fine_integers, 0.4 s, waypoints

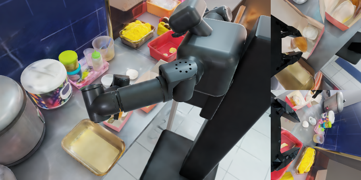R 273 -442 302, 77 32 -56, 39 -92 2, 103. L 335 189 91, 13 15 -98, -48 88 7, 59. Camera -77 706 1132, 30 -55 -78, -88 -47 0
27326,-44188,30226,-25699,-5388,-13798,10300,33494,18865,9074,-7280,28846,1673,5950

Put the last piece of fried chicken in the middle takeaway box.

27326,-44188,30226,-25700,-5388,-13798,10300,33195,19049,6349,-7299,28895,1749,5466
